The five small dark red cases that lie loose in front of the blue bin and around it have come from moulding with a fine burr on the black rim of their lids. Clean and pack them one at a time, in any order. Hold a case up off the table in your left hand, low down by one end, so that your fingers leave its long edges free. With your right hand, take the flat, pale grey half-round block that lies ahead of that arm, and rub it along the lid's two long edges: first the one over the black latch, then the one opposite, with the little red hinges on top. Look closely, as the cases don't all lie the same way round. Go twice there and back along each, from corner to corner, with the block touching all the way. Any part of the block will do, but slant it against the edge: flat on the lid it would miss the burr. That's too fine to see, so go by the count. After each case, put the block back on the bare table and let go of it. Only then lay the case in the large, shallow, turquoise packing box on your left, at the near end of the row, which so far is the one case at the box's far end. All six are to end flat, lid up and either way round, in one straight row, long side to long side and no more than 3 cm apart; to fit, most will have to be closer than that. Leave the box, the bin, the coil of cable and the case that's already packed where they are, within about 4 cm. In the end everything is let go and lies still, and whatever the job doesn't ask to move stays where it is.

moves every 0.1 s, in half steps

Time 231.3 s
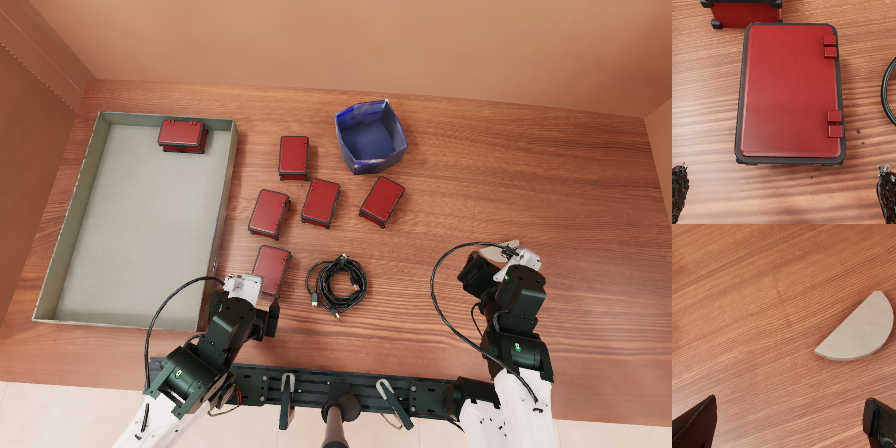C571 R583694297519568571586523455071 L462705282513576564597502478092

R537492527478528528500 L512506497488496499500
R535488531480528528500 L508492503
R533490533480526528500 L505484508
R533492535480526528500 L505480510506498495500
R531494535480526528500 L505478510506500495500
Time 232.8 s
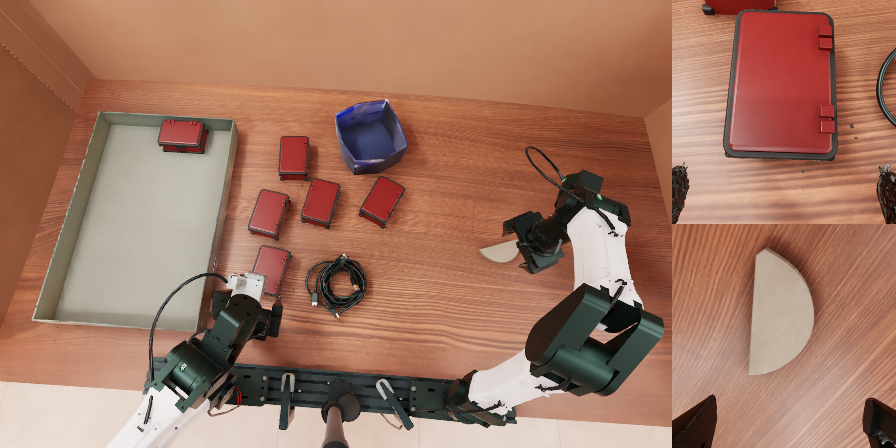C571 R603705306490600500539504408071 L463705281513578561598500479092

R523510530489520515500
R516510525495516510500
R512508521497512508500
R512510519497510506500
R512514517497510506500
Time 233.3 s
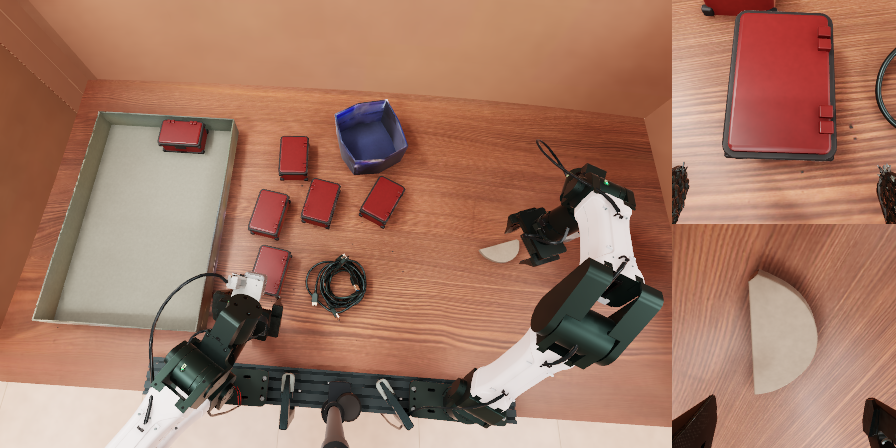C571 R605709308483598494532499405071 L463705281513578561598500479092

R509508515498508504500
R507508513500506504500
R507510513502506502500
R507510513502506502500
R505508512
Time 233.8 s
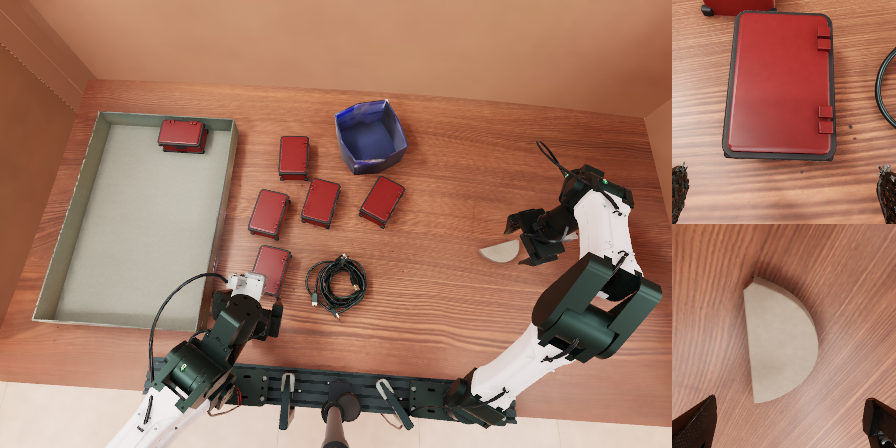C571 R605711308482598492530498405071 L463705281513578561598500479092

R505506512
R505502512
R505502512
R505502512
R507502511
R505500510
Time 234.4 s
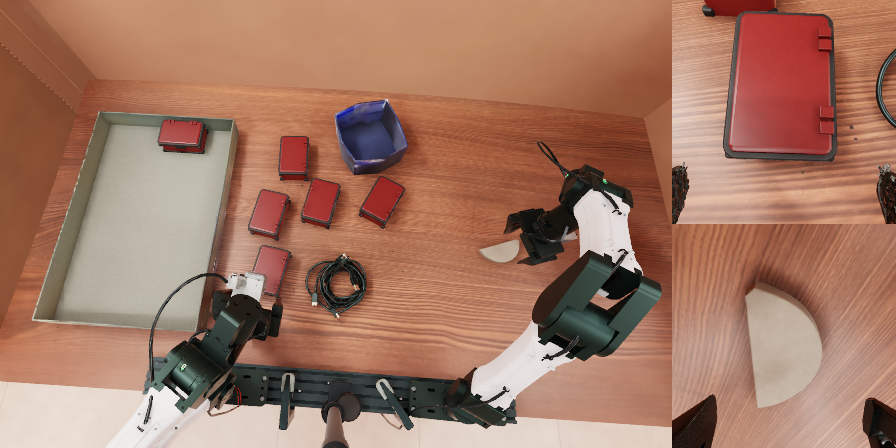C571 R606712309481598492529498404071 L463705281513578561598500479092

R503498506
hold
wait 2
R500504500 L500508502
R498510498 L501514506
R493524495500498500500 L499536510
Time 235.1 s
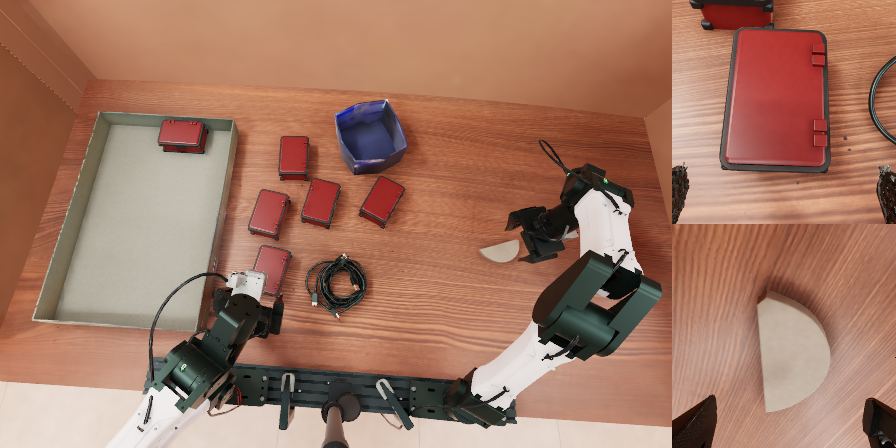C571 R607712311482598495528501404071 L465703284515575565598498479092

R487536487 L495564509495502507500
R480550476494496505500 L488594503487504511500
R477556472493496507500 L488606497483506512500
R480550476492496505500 L489596491483506510500
R482544478490496505500 L490586483483506510500
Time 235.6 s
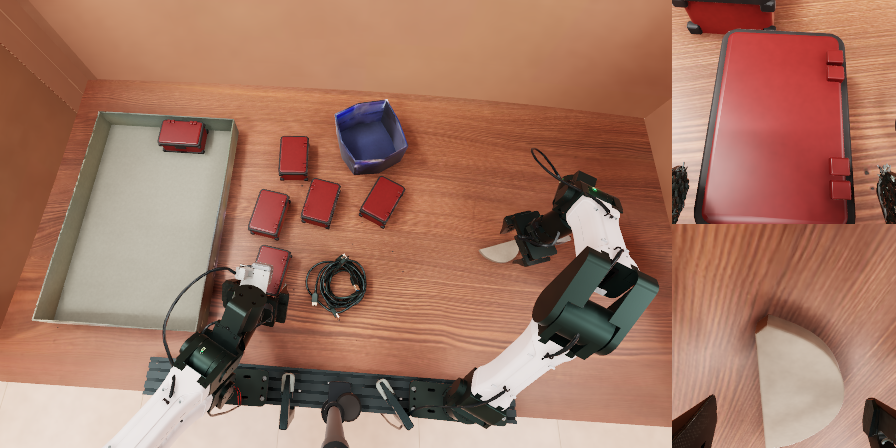C571 R606719311483598497528502404071 L465713290513574566598500480092

R484534477490496505500 L490566479487506507500
R486526479492496505500 L488554477486504505500
R486520479492496505500 L488544477488504505500
R486518479494496505500 L488538477488504505500
R484516481494496505500 L488536475488504505500
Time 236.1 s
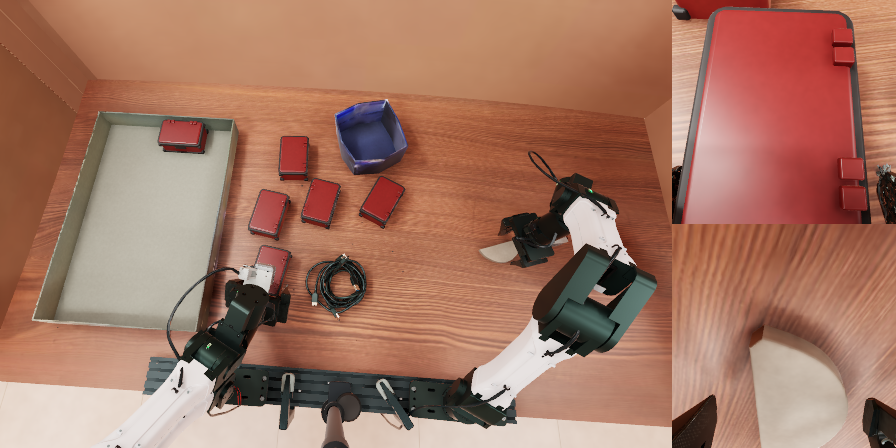C571 R606721310482598497528502404071 L466716290513574565598501479092

R484516481492496503500 L488534477488502505500
R484514481492496503500 L488534477488502505500
R490510483494498503500 L488534477488502505500
R493508489 L490528481490502503500
R495504494 L495516488494502503500
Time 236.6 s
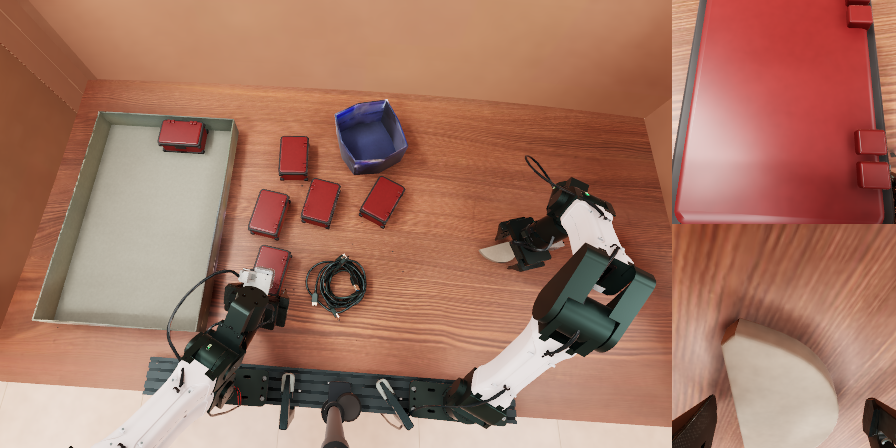C571 R605723308480598494528500404071 L464720288513577563598501479092

L497508494
L498504496
L498504498
hold
R500500500500498500460 L498502500500500500460
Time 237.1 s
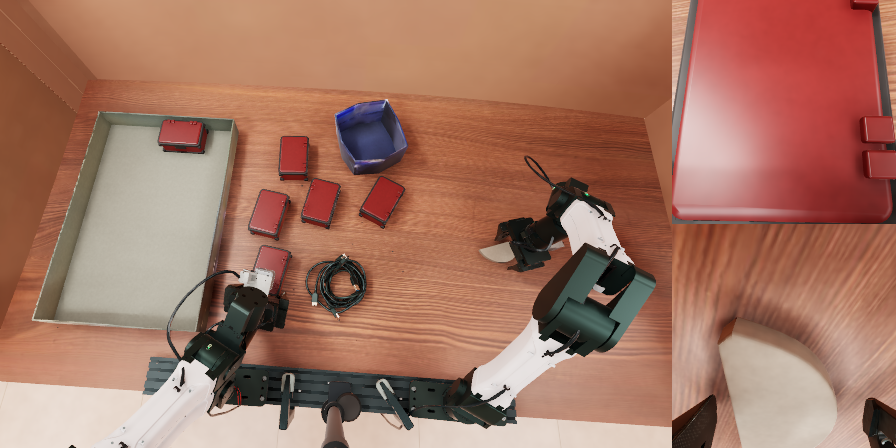C571 R605723308480598494529500404061 L464721287512578561598502478082

R498500500500498500460 L500500500500500500460
R500500500500498500460 L500498500500500500460
R500500500500500500460 L500498500500500500460
R500500500500500500460 L500498502500500498460
R500498500500500500460
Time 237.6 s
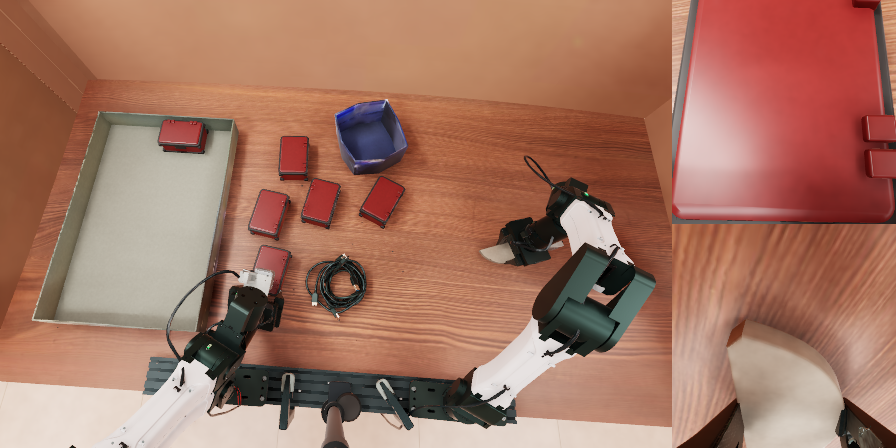C571 R604723308480598494529500404045 L464721287513578561598502478072

hold
hold
R500490502 L502488500
R502482502 L502478500
R498456502 L504452504502500500490
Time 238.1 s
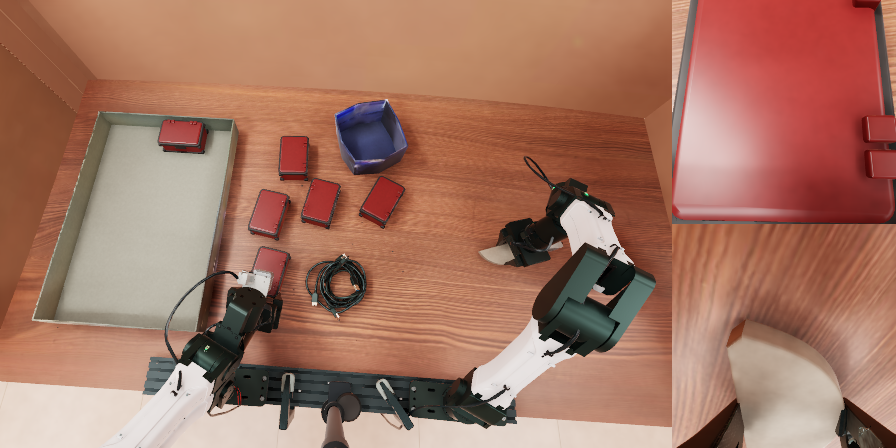C571 R604723307479597492529498404045 L463720285512580559597502478072

R499432506 L509428509
R485406515511498491490 L520408520514504505490
R472388523521498486490 L533394531523510506490
R452390522523496484490 L535410533527510514490
R439408511521498484490 L531428533528510518490
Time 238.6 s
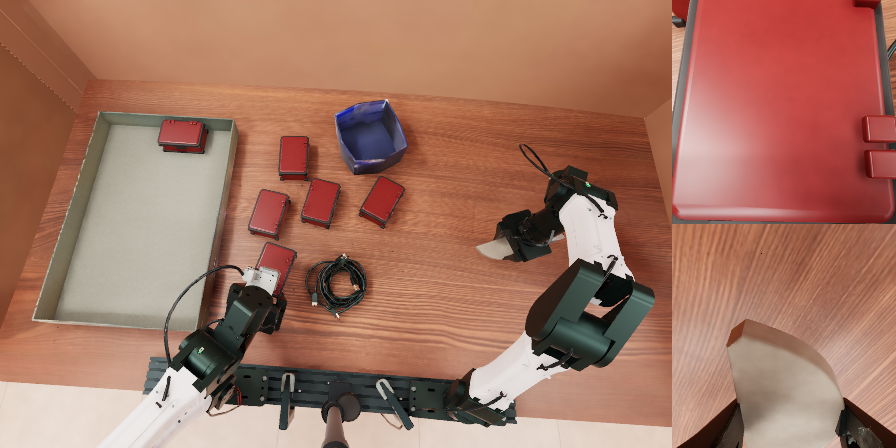C571 R596709308482598495535502406045 L467709285512578561595509470072

R434434498513500487490 L525446530526508522490
R433446492511502489490 L523450532526506524490
R433444494513504487490 L527448534528508524490
R431442496515504487490 L529446536530510523490
R458454500515506489490 L519452532526506516490
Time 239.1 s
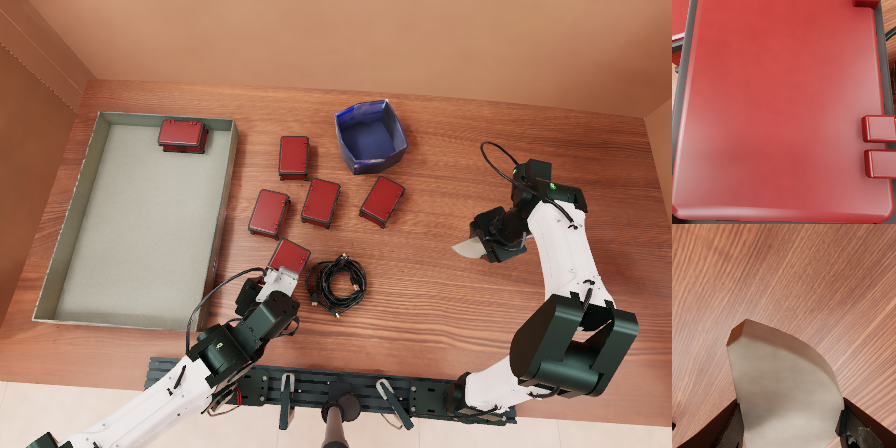C571 R580700306487599499541504409045 L472706287506574566589526462072

R460456500515506489490 L521454530526506518490
R453456496513506489490 L527454530528508520490
R436446498515502489490 L535450531530512521490
R458454500515506491490 L525454528525506514490
R459454496513508491490 L524456526526506516490
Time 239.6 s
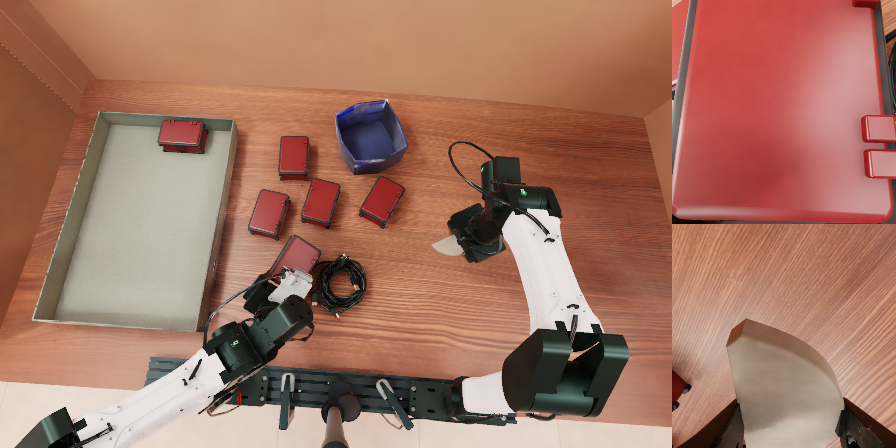C571 R568695306492600505544508411045 L476704289503569572581541458072

R453456492513506489490 L531454527526510518490
R435448494515504489490 L537454529528512522490
R457456496513506491490 L526456526523508514490
R462454497513508491490 L526458524524508516490
R454448500515508489490 L532458525526510518490
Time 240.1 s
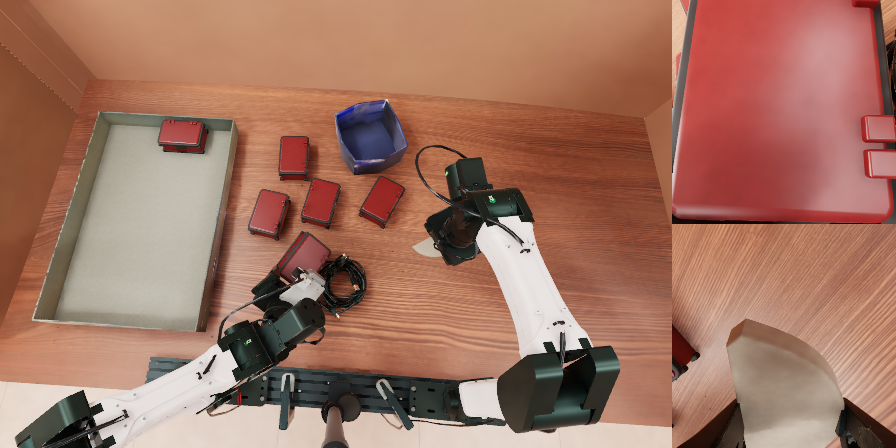C571 R556691304497600507548507413045 L480702291501563578571555455072

R436436502519504488490 L540458525528514522490
R459436512521506492490 L528460522524508516490
R461434514524508494490 L528460522524508516490
R455432510523508492490 L532460523526510518490
R435426510525504492490 L538462523526512522490
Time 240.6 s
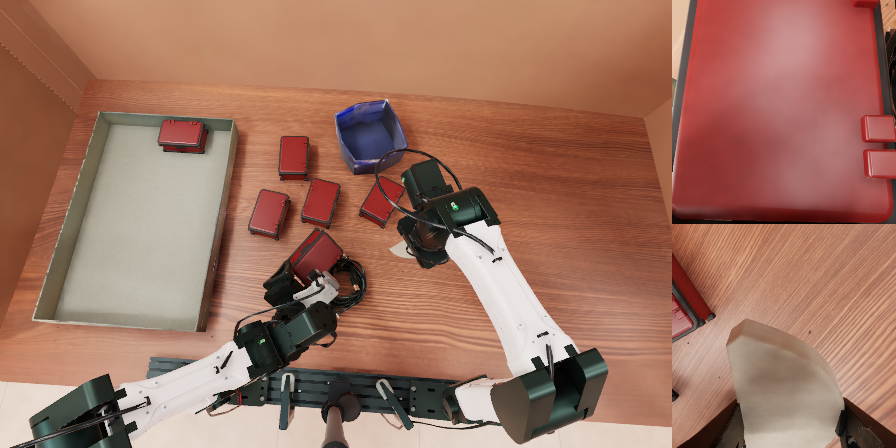C571 R542685302503599512553509416045 L485701294502555584559567455072

R457438512524508496490 L528466518522508516490
R459444514522508494490 L530466517522508518490
R453444510519506492490 L534466519524510518490
R433438510519502492490 L538470519524514524490
R427450511518500494490 L536472519524514524490
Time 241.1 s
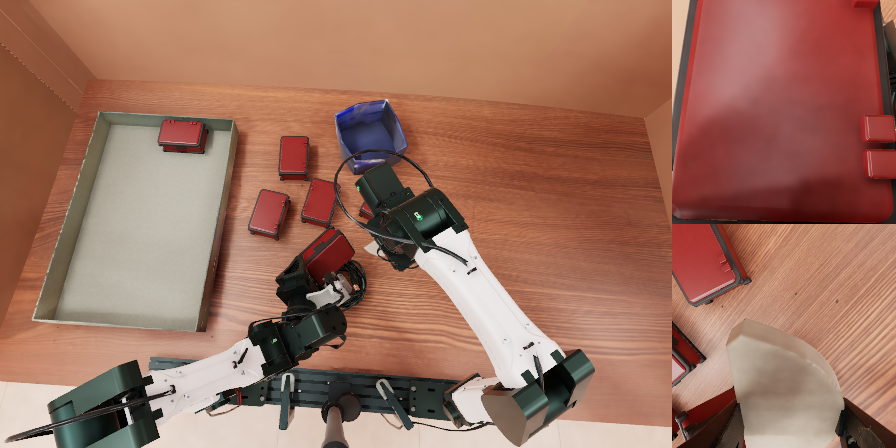C571 R529677302506598520558512419045 L491699296504546588546578457072

R426460509516500495490 L531476515522512526490
R432464508516498495490 L525482512520510524490
R440474507512498495490 L519482510518506520490
R455482508510498497490 L513484507515504515490
R465488509508498497490 L509486505511502511490
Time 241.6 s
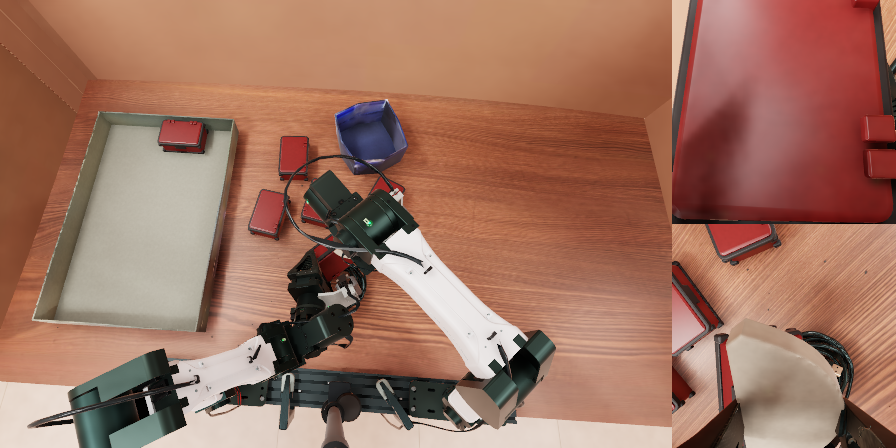C571 R515676300509597522564511424045 L495698298506540592534586461072

R471488509508500499490 L506488503509500507490
R481484510508502499490 L504488502509500505490
R485486509508502499490 L504486502508498501490
R489486509508502499490 L504488502508498501490
R489488507506502499490 L502490500506496499490
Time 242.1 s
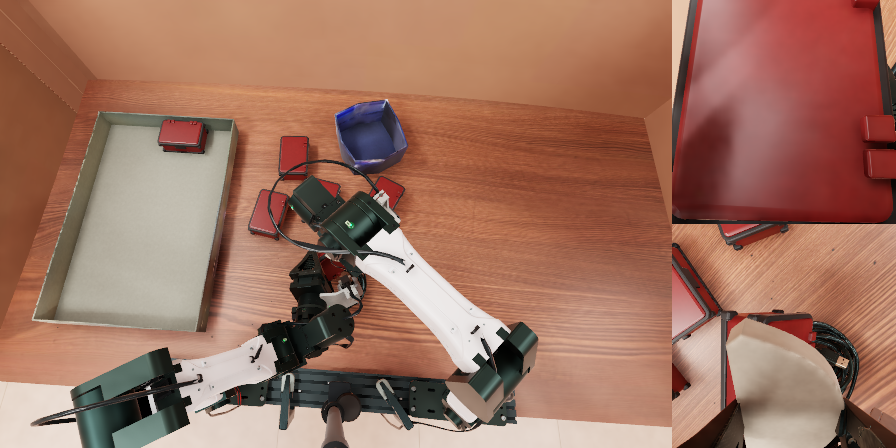C571 R510678300510597521567509426045 L496698298506538592530587462072

R489490509506502499490 L502492500
R489488509506502501490 L502492502
R491488509506502501490 L502494502
R493488509506502501490 L504494502
R495486509506504501490 L504496502
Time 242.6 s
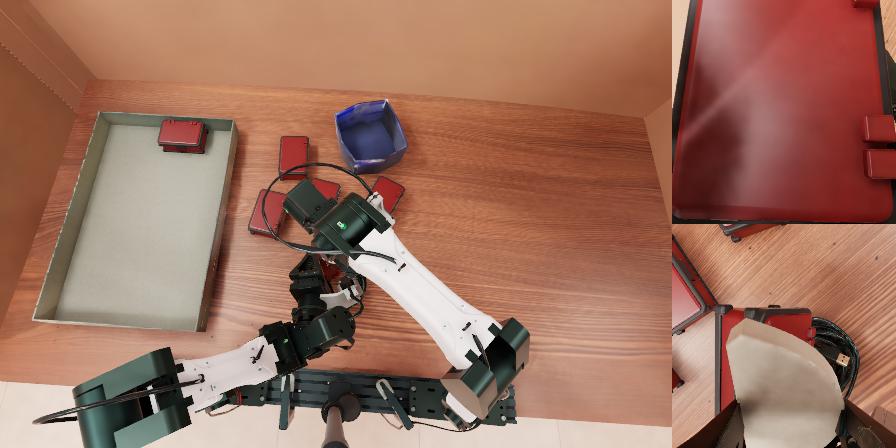C571 R509679299511597520568507427045 L495698298504536593530588464072

R495484509506504501490 L506496501
R497484510508504501490 L506496501
R497482512508504503490 L504496502
R499480510508504503490
R499480510508504501490
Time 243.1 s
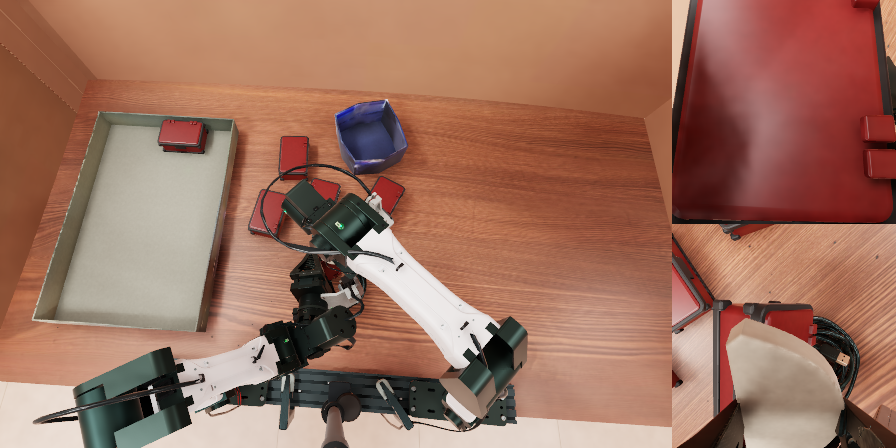C571 R509679299511597520568507427045 L496697298505536593531588464072

R499482510508504501490
R499486508506504501490
R500494504
R500496502
hold
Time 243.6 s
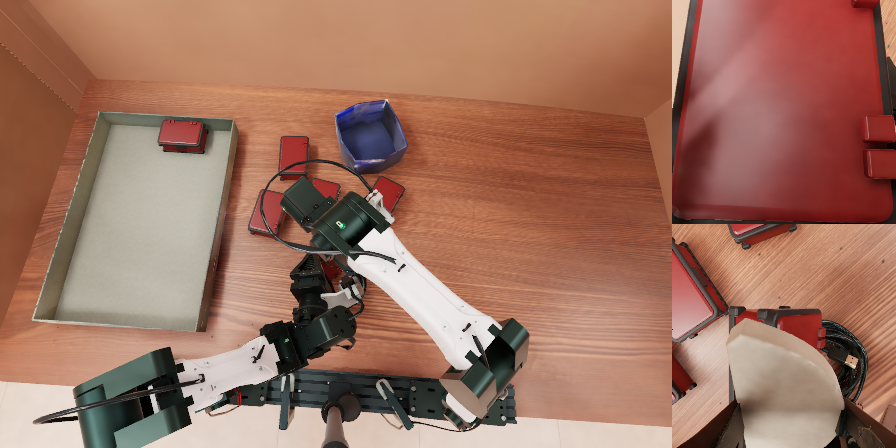C571 R508677300511597523567510426045 L496697298505536593531588464072

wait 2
R483516489498496500490 L502496500501504508490
R466534479496492498490 L504492502503508516490
R472540482496496498490 L504494502503508516490
R489544493494500497490 L504494502503508512490
R519542510490510499490 L504494502502504502490
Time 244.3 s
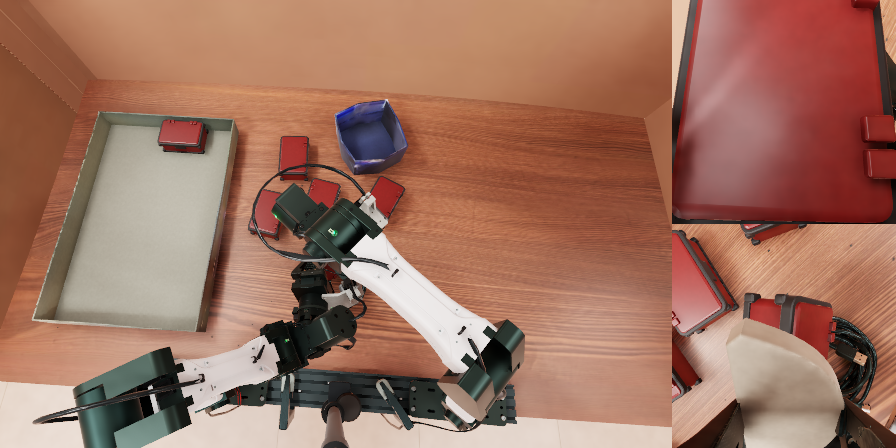C571 R506678300511596526568512428045 L496697298505536593525590464072

R542540524488518499490 L504494500501500494490
R561540537486524499490 L504496500501498488490
R551534528490520499490 L502496500499498490490
R552528525490520501490 L502496500499496488490
R559526527492522501490 L502498500499496486490
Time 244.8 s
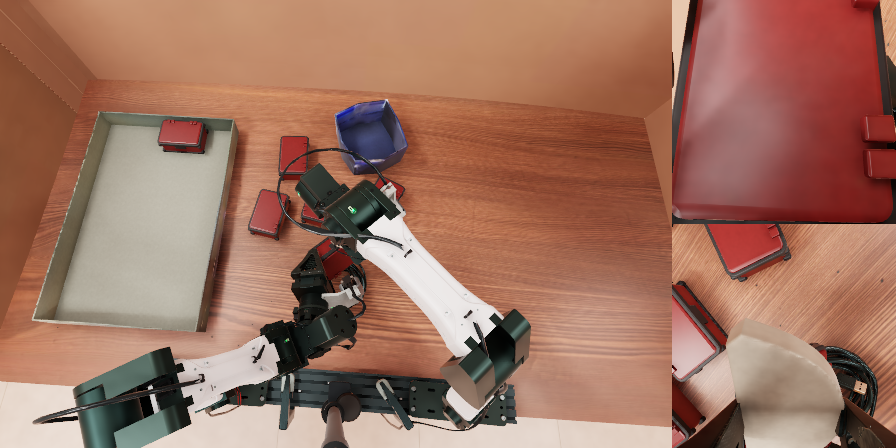C571 R515680307514596523558511419045 L496697298505536593529589464072

R575524533492526501490 L502498500499496484490
R560524525492520501490 L502500498499496486490
R537524511492512501490 L500504496497498492490
R520524502492506501490 L498508496496500496490
R487524485492496501490 L500498500500500498490
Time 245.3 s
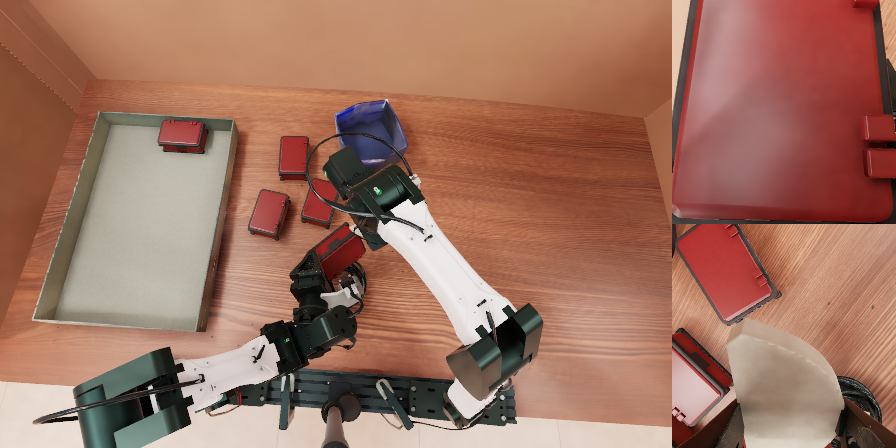C571 R524680312516596521549511414045 L496697298504537593533587464072

R461524469492486499490 L504486504506502497490
R440524455492478499490 L504486504506504503490
R427524446492474499490 L502490502505504510490
R431524446490474501490 L500492502505504512490
R437524443490476501490 L498494500503506514490
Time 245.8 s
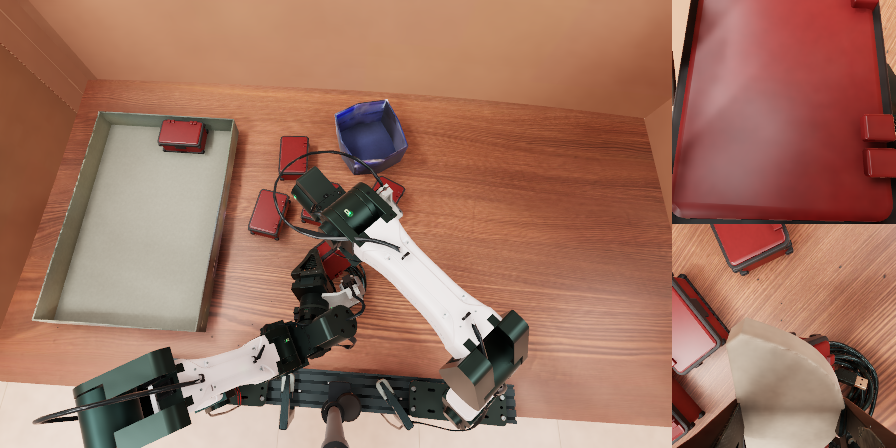C571 R511680305513596524562511422045 L497697298506536593530588464072

R439524441492476499490 L498496500503506516490
R447524444492478499490 L498496500503506516490
R466524461492486499490 L496502498499506516490
R475526464486490501490 L497510494497508514490
R494528482484498503490 L502500498500504502490
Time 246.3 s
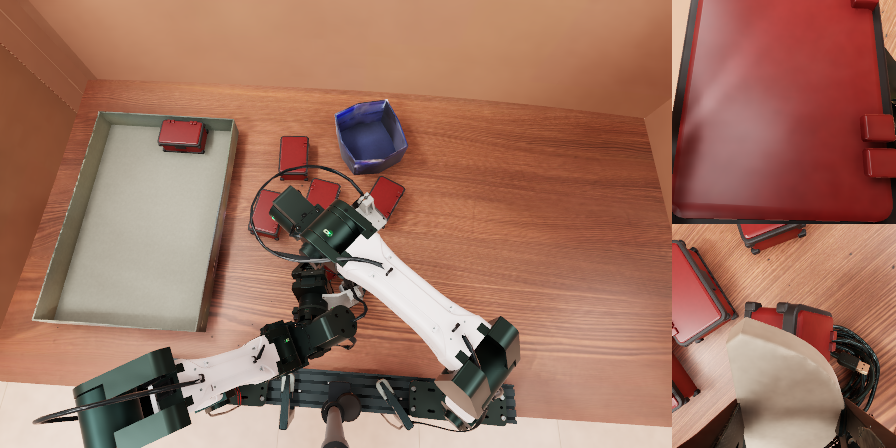C571 R506679301514595528568512427045 L496697298504536593523590464072

R516528501484508505490 L506490503503500490490
R540530517484516505490 L504490502503498486490
R559528531484522505490 L504492502501496484490
R563528533488522503490 L500498500501496486490
R567526532490522501490 L500498500499494484490
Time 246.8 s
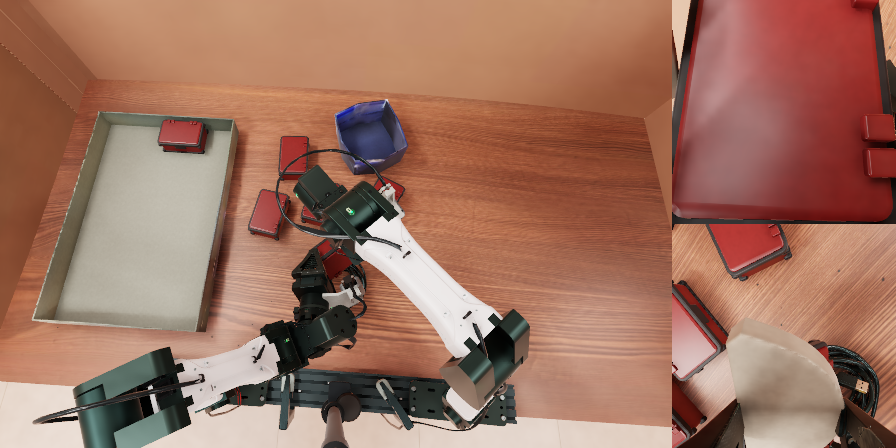C571 R514680307514596523558511419045 L497696299505536593528589464072

R569526532490522501490 L500500498499494484490
R569526530490522501490 L498500498499494484490
R548524518492514501490 L498504498497498490490
R526524504492506499490 L496508496496500496490
R488524483492494499490 L498498500502500498490
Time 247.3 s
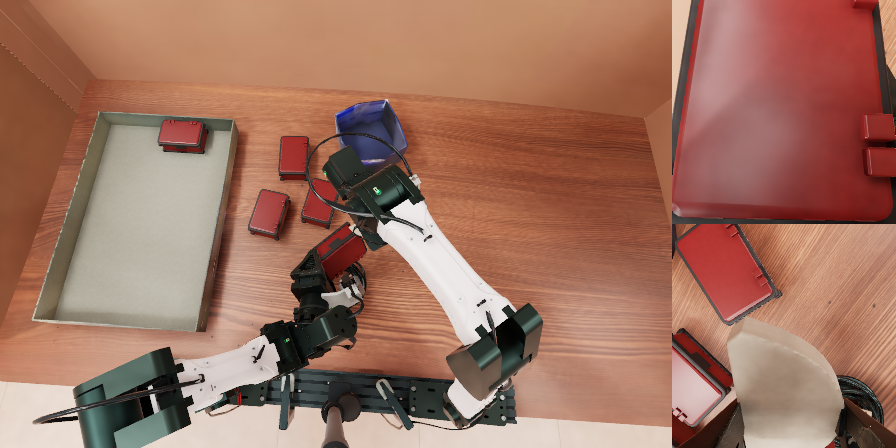C571 R523680312515596521549511413045 L497697298505537593534587463072

R461524469492484499490 L502486504506500497490
R440524455492476499490 L500486504506502503490
R425524444492472499490 L498488502507502509490
R431526444490474499490 L498490502505502512490
R437526443490474499490 L496492502505504514490
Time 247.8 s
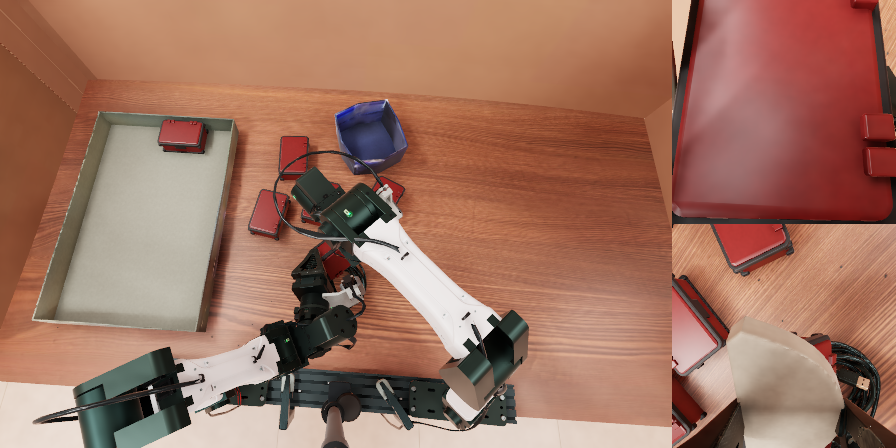C571 R511680305513596524561512422045 L497696298506536593530588464072

R439526441490474499490 L496494500503506516490
R447526444490476499490 L496496500503504516490
R466526459490484499490 L496502498501504514490
R473528462486488501490 L495508494497506514490
R491504471484494505490 L498508496486506501490
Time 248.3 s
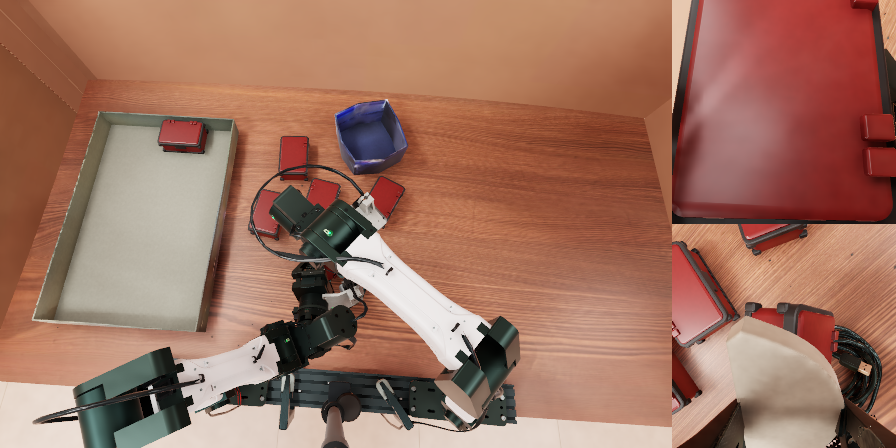C571 R506679301514595528568512427045 L496698298504537593522590463072

R508482481487500509490 L502504498479504486490
R515472493489504509490 L512494499480502476490
R533462509497510512490 L512490505479498468490
R552460521503516514490 L508496503475498466490
R562458525505518514490 L506498501475498466490
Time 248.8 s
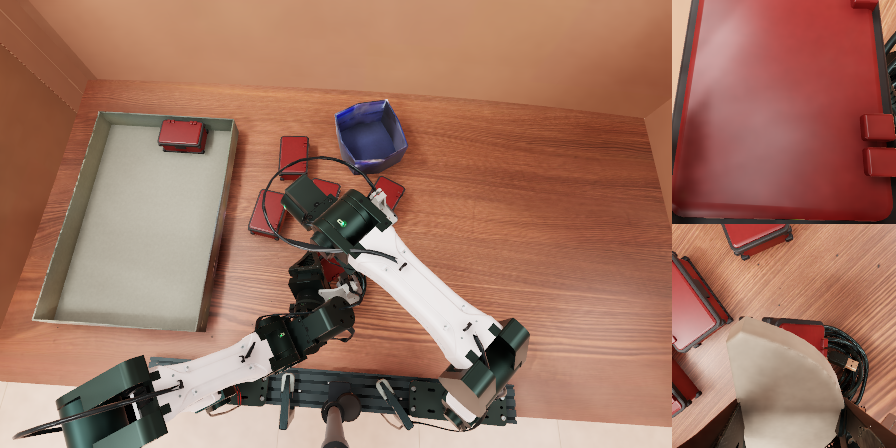C571 R511675302512596525562512423045 L495698298508550586530581450072

R572460518505520512490 L510498499471498462490
R575472507503518510490 L512498497464498459490
R558500499510518517490 L514498497460498455490
R539524488516516525490 L518496496460498453490
R521524484512510521490 L520498494458500454490
